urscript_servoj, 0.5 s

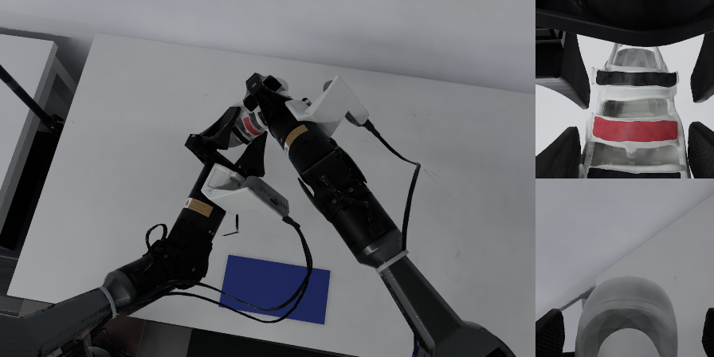R joints 42 108 -102 -16 31 82, 435 55 292, 72 45 -52, -15 -63 -76, 73. L joints -43 85 -45 -41 -46 79, 384 84 286, 97 -24 3, -14 -63 -77, 56. Camera 85 -2 930, 33 6 -94, 17 -99 0
servoj([0.7318, 1.8834, -1.7786, -0.2871, 0.5469, 1.4281]) # right
rq_move(44) # right
servoj([-0.7560, 1.4892, -0.7835, -0.7118, -0.8005, 1.3849]) # left
rq_move(92) # left

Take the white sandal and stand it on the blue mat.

servoj([0.7266, 1.8683, -1.7804, -0.2880, 0.5361, 1.4231]) # right
rq_move(242) # right
servoj([-0.7549, 1.4896, -0.7833, -0.7152, -0.8012, 1.3842]) # left
rq_move(210) # left
